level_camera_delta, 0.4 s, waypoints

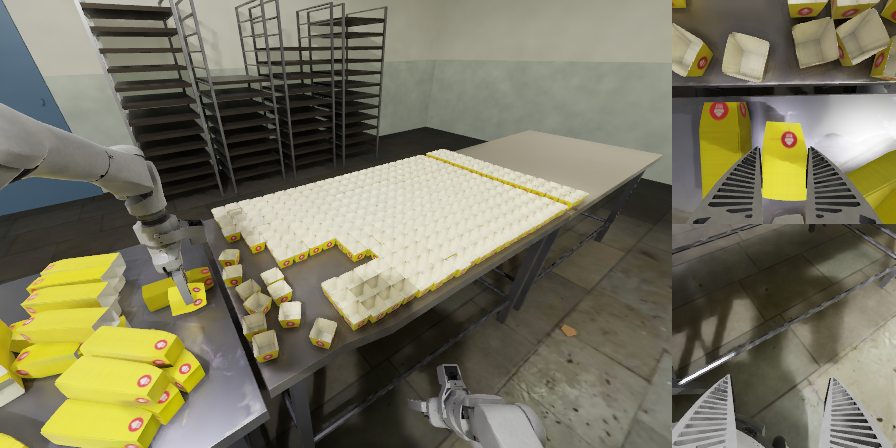R 263 855 379, 0 88 48, 100 1 -2, 119. L -422 557 534, 0 100 0, 53 0 -85, 60. Base. Camera 631, -1 54 84, 100 2 0

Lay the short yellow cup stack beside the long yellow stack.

R500500500 L504512504500502501497 B500500500
